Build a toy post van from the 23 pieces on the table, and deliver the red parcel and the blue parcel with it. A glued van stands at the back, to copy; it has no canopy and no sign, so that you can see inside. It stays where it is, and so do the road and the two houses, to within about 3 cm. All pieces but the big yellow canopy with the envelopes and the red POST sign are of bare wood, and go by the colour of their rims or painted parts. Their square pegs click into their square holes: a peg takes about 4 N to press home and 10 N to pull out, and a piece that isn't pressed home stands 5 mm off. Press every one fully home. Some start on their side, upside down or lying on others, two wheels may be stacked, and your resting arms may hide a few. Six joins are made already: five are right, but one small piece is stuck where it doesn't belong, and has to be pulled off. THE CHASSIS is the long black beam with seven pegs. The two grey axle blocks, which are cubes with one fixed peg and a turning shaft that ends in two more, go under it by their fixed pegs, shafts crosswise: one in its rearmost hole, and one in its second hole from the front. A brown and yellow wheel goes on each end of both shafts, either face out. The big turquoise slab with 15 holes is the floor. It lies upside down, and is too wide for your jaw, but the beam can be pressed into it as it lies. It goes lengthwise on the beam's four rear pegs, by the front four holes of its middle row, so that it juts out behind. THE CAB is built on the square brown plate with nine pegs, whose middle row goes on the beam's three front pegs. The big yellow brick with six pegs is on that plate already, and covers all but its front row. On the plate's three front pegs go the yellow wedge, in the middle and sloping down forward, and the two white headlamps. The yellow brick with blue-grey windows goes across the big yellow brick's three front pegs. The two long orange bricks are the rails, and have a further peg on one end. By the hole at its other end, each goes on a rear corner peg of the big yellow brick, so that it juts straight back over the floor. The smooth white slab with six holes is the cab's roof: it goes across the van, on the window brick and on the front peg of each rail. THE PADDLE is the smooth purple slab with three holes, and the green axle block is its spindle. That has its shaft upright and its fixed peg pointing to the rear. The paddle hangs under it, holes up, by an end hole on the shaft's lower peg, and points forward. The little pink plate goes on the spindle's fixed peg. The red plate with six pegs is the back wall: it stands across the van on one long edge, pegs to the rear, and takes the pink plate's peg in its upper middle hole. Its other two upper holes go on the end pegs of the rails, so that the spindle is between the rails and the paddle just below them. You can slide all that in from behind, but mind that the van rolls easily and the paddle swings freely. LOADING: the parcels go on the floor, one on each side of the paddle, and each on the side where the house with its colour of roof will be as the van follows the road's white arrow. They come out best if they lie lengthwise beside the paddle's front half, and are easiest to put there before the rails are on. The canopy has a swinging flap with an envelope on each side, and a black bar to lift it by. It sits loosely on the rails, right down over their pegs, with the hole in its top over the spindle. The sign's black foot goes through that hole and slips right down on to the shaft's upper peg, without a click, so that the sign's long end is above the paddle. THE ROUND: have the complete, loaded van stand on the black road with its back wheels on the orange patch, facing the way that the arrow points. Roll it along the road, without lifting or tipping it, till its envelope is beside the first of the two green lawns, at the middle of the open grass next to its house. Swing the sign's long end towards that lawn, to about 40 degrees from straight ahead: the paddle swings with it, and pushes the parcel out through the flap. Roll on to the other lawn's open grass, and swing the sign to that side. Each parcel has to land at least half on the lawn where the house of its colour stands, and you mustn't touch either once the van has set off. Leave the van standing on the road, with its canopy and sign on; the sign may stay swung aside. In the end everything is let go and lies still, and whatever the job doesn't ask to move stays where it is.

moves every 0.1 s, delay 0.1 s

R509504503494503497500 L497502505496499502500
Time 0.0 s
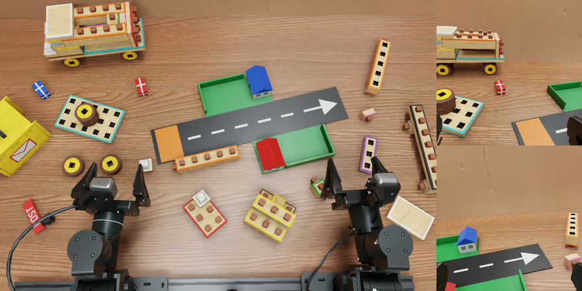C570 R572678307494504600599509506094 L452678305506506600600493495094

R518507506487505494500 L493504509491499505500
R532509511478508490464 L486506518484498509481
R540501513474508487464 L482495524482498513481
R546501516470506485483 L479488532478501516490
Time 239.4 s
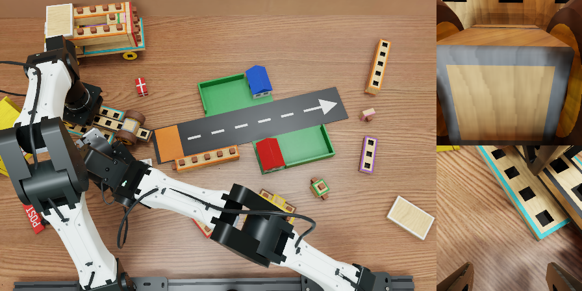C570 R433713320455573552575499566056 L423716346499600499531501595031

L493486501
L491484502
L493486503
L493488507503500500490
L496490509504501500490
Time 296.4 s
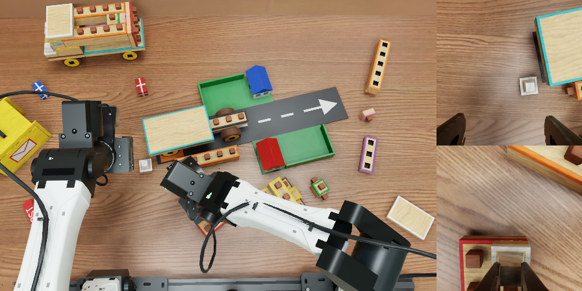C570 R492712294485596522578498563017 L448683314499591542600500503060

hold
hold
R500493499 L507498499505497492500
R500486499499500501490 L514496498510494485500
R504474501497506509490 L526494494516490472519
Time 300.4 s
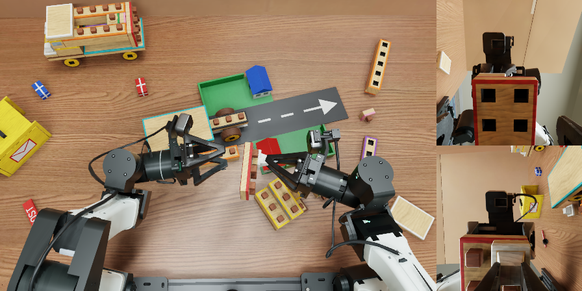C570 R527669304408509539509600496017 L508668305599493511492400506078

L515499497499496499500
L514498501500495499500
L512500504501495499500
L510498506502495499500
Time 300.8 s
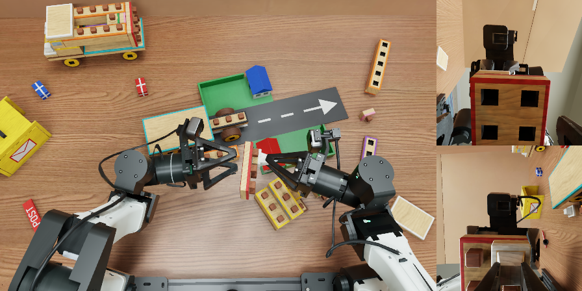C570 R527669304408509539509600496017 L513667303599493510492401508078

L509498507501495500500
L507499508501495500500
L506499508501495500500
L506499507502496500500
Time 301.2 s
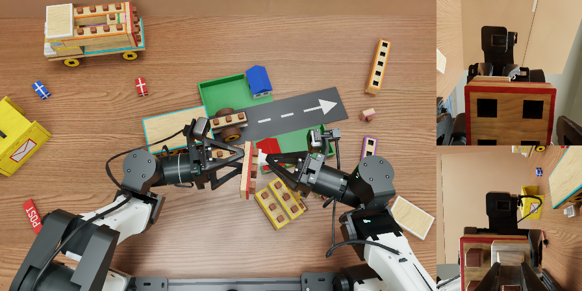C570 R527669304408509539508600496017 L516667303599492512491401507078

L507500507501496500500
L505501507500497500500
L502502507499497501500
L500503506499497501500
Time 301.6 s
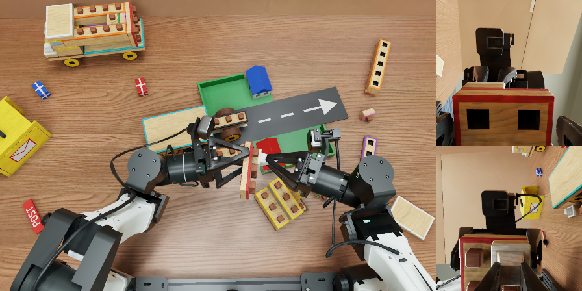C570 R527669304408509539508600496017 L518666304599492512491401506078

L500502505500497500500
L500501504501497500500
L500501504501497500500
L499501504
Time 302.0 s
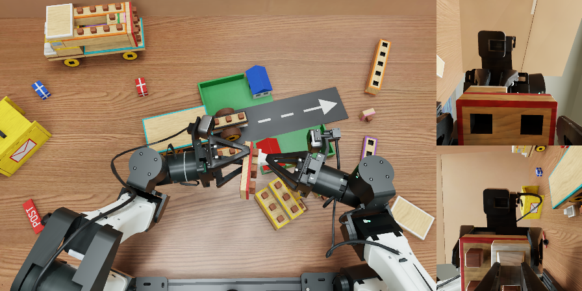C570 R527669304408509539508600496017 L519667304599492513491401506078

L499501502
L500501501
L500502501
L500502500
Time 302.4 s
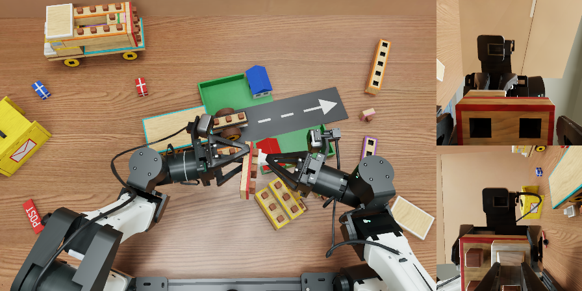C570 R527669304408509539509600496017 L518666305599492515491401505078

L500501500499500500460
L500500499499500500460
L500501499499500501460
L500501499499501500460
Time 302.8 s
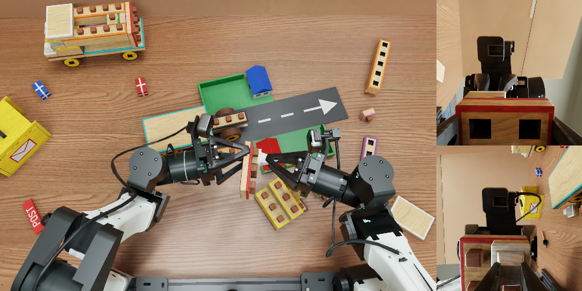C570 R527669304408509539509600496017 L518667305599492515491401505063

L500500499500501500460
L500500498
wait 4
R503498503501502500490 L496502503499498500490
R507498506501505500490 L492503507499496500490
R510497508502506500490 L489504509498495500490
R512497510502508500490 L488505511498494501490
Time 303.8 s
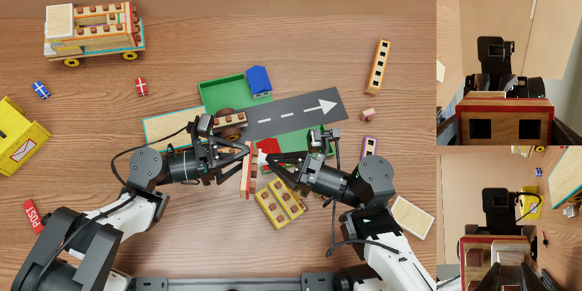C570 R527669304408509539508600496017 L518666305599492515491401505063

R515498513502509500490 L485507514497493501490
R517497515502511500490 L483507516497491501490
R516498515502511500490 L483508516497491501490
R512499513501510500490 L486508512497492501490
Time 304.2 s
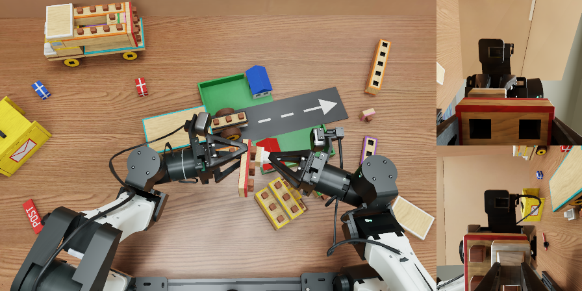C570 R530667307411507545508600500017 L516667308598492520491401505063

R504504505498504500490 L494507504497496501490
R503505503497502500490 L495507504497496501490
R501505497497499500490 L497505501498498500490
R499506493496497500490 L499503499499499500490
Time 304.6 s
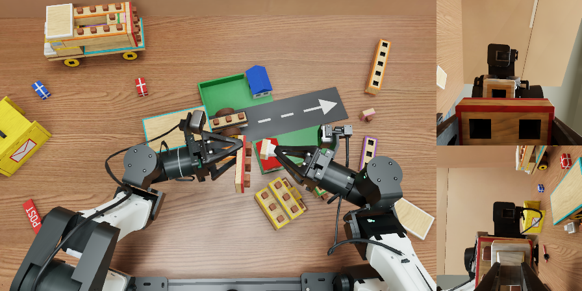C570 R531667308412507547508600500017 L515667309598493520491401507063

R498505492497496500490 L500502499
R497506492497495500490 L500501496500501500490
R497506491496494500490 L501501494500503500490
R497507490496494500490 L501500491501504500490
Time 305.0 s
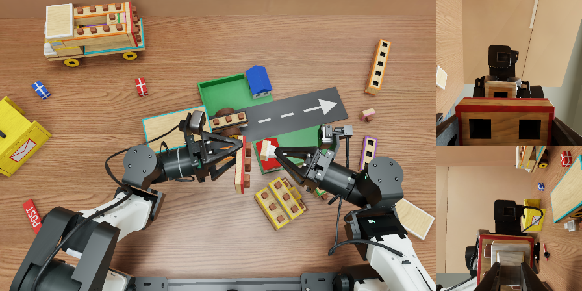C570 R531667307411507545508600499017 L515667308598493520491401506063

R497506490497494499490 L502499489501505500490
R497505491498494499490 L501500489500505500490
R498504493499496500490 L501500491500504500490
R498502494499497500490 L501500492500503500490
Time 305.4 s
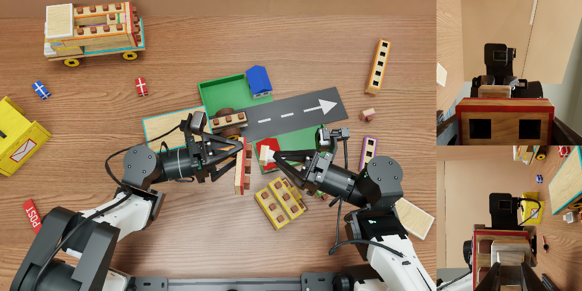C570 R530668305409508542508600497017 L515667307598492517491401506063

R499503495 L501500493
R499503496 L501500494
R499505496498498500490 L500500494
R499505496498498500490 L501500494
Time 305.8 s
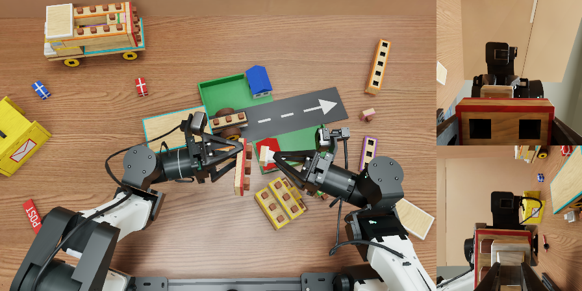C570 R530667305409508541508600498017 L515667307598493517491401506063

R499505497 L501499495
R499505498 L500498496
R500505498 L500498498
R500504499 L500498499
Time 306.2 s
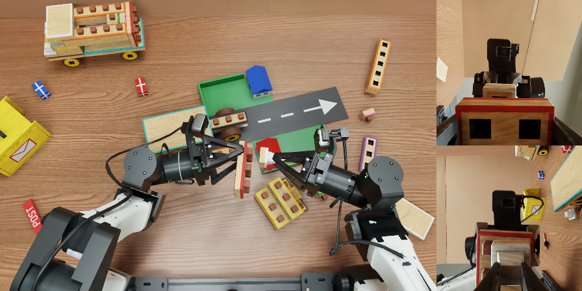C570 R530667304409508540508600498017 L516667306598493516491401506063

R500504499
R500504500
R500503500
R500503500
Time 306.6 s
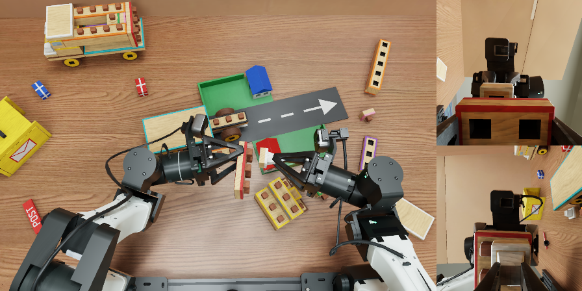C570 R530668304409508540508600497017 L516667305598492516491401506063

R500503500
R500503500
R500502499
hold
hold
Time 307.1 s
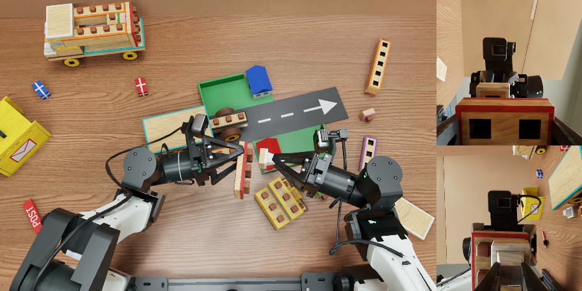C570 R530668304409509540508600497017 L516667305599492515491401506063

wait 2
R507498499 L497508497500497504490
R514496498 L494516494500493507490
R515484497 L491524491502489513490
R510471496503497499490 L489527493506487517490
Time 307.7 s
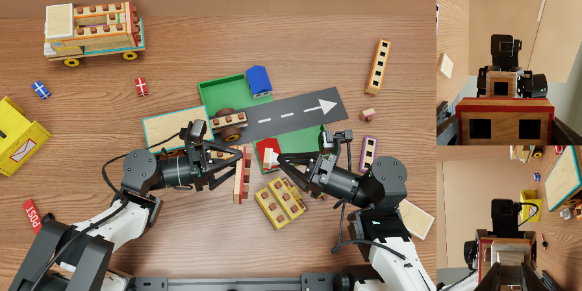C570 R534670304410511542508599491017 L514672302598501518499401513063

R504468498506497500490 L488526495510487520490
R501470500509497500490 L488524498514488522490
R499482500506498500490 L488527498515491526490
R499485501505498500490 L488529499515493530490
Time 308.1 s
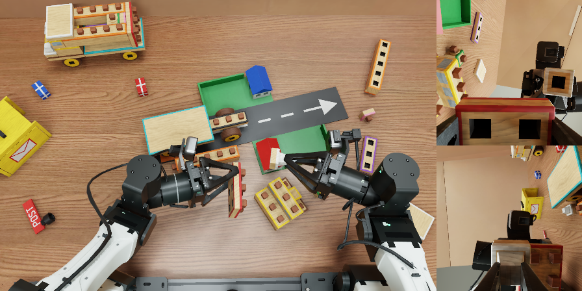C570 R535665303409511540508599492017 L511682297593524527521403513063

R500485502505499500490 L487528499517497535490
R500485502505499500490 L487523503520501538490
R500489502503499500490 L487519506524507542490
R500493501 L486521507524511545490
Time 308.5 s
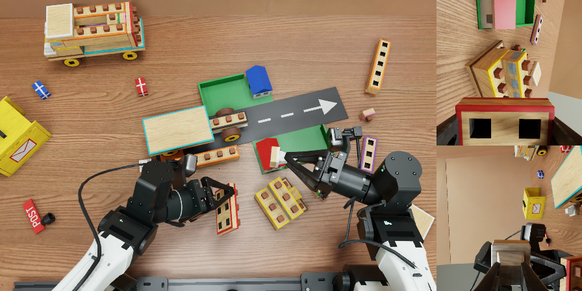C570 R535662303409509540508600496017 L507695291578557526558419508063

R500497500 L484523506523516547490
L482526507520520549490
L482527507518524549490
L482526507517527548490
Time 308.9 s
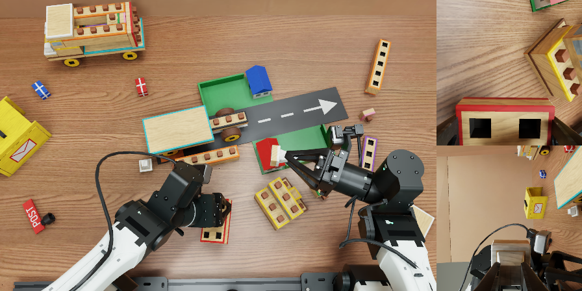C570 R535662303409509539508600497017 L502705286547586520588456482063

L484526508515526542490
L485526508512523536490
L489521510509516525490
L492517511507509516490
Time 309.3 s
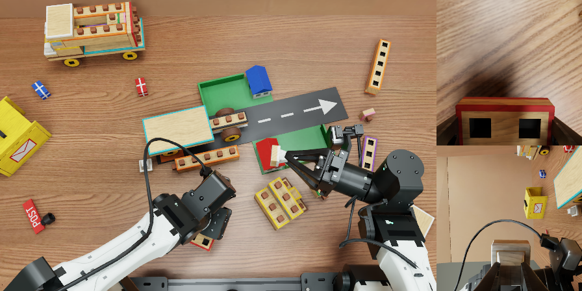C570 R535662303409509539508600496017 L499715284518596519589492455063

L496507511506504508490
L498503509504502505490
L497502506502502504490
L497502505502501504490
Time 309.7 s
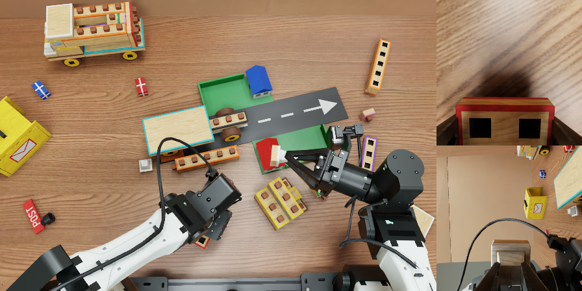C570 R535662303409509539508600496017 L498716286515596522588498452063

L498502505502501504490
L498502505501500503490
L499501504
L500499504
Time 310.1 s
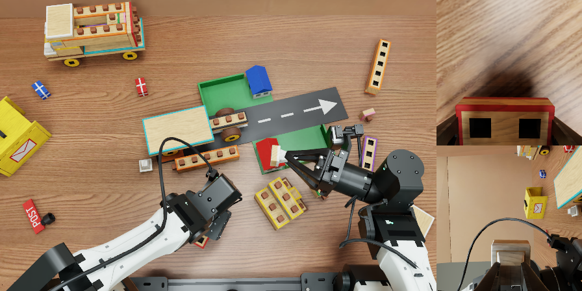C570 R535662303409509539508600496017 L497718286512597523588500452063

L501498504
L502498503
L502498502
hold
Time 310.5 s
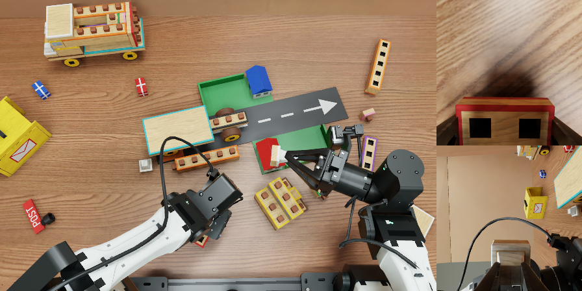C570 R535662303409509539508600496017 L498717287512596523587501451063

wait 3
L500502501
L500504502500500501490
L500505502
L500504502
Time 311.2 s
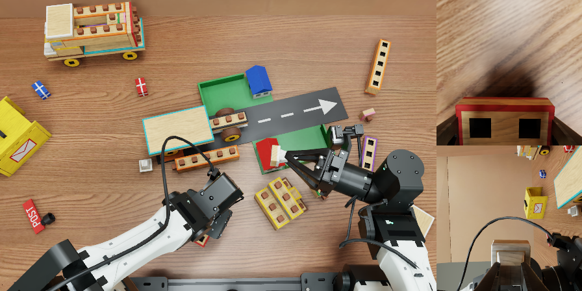C570 R535662303409509539508600496017 L498718287511597523587501451063

L500503502
L499504501
L499504500
L498505500
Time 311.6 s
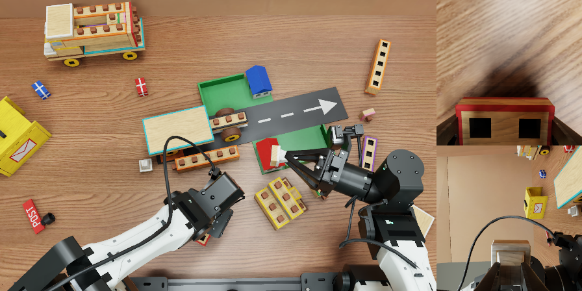C570 R535662303409509539508600496017 L499719288512596524587501451063

L497504499
L496504498
L496504498
L496504498
L496504498
L496504498
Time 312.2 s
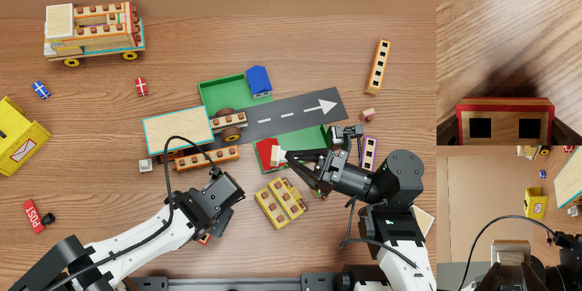C570 R535662303409509539508600496017 L499719288513596524587501451063

L496504497
L495504497
L496503497
L496503497
L496503497
L496503497
L496503497
L496503497499499501531
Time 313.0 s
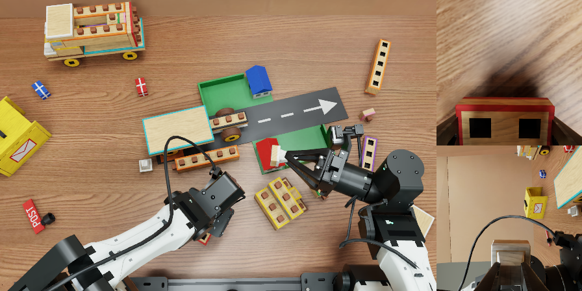C570 R535662303409509539508600496017 L499719288513596524587501451063

L496503497499499501531
L496503497499499501525
hold
hold
